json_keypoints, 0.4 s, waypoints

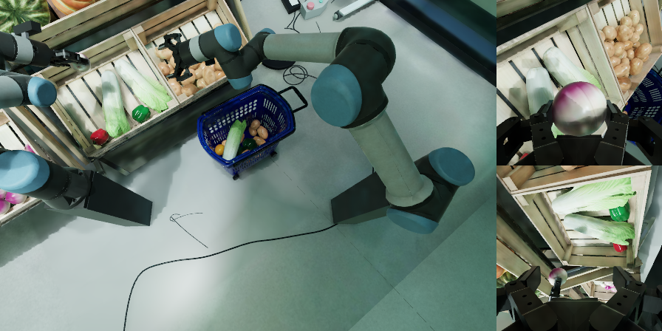R 414 254 764, 15 84 -52, -79 -22 -58, 85. L 422 564 756, 44 -39 -81, -15 -92 36, 56. Camera -221 -29 1475, 33 -1 -94, -1 -100 0
{"right": {"points": [395.9, 152.7, 825.9, 455.1, 265.1, 794.0, 372.6, 242.3, 733.3]}, "left": {"points": [369.6, 611.0, 853.2, 416.4, 529.4, 769.6, 427.6, 599.4, 742.0]}}

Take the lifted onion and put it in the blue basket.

{"right": {"points": [395.8, 152.7, 825.7, 454.9, 265.1, 793.9, 372.4, 242.3, 733.1]}, "left": {"points": [397.8, 471.3, 822.9, 442.0, 376.8, 760.7, 454.7, 404.3, 739.1]}}
